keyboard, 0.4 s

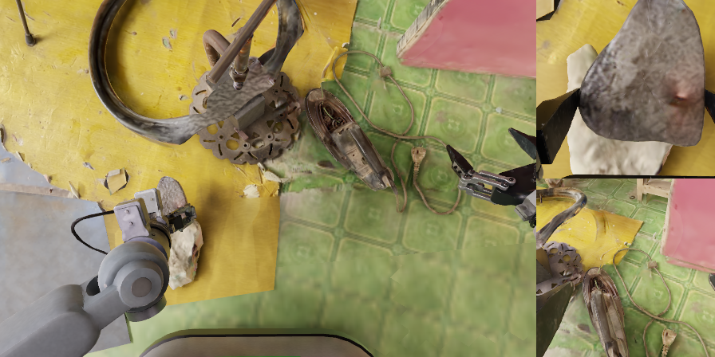R 339 534 118, -21 60 77, 97 0 26, 101. L -195 809 12, -8 94 33, 97 0 25, 91. Camera 909, 3 99 10, 100 -3 0

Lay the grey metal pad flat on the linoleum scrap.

L> a53 w23 q1 x40
